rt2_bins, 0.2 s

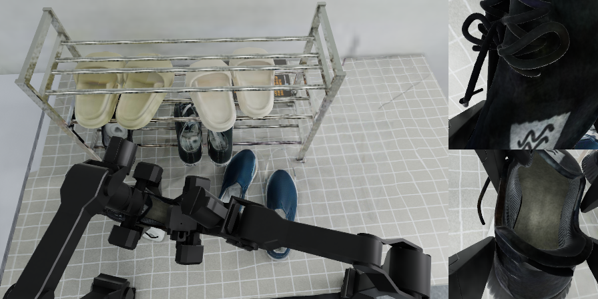R 173 147 164, 27 71 -65, 96 -13 26, 60. L 191 203 159, 5 -28 -96, 94 -30 14, 72. Camera -20 37 864, 47 -2 -88, -4 -100 0

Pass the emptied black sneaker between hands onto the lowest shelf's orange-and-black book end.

0 128 128 128 128 128 128 194 128 128 128 128 128 129 0
